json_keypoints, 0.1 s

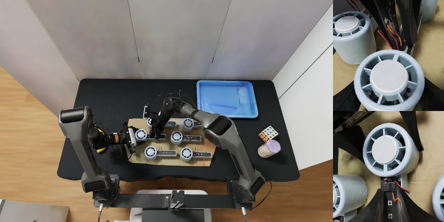R 252 110 54, -35 44 -83, 92 -1 -39, 13. L 250 165 30, 30 -80 -52, -95 -32 -4, 59. Camera -110 30 1013, 46 1 -89, 2 -100 0
{"right": {"points": [293.5, 56.9, 153.6, 236.7, 110.1, 60.8, 266.7, 109.9, 48.1]}, "left": {"points": [214.2, 261.3, 92.5, 212.5, 152.7, 28.0, 287.1, 178.1, 31.6]}}

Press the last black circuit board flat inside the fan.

{"right": {"points": [292.8, 61.9, 153.3, 236.2, 114.7, 60.0, 267.1, 114.7, 47.3]}, "left": {"points": [213.5, 261.9, 91.6, 231.0, 160.6, 26.9, 266.6, 172.8, 28.4]}}
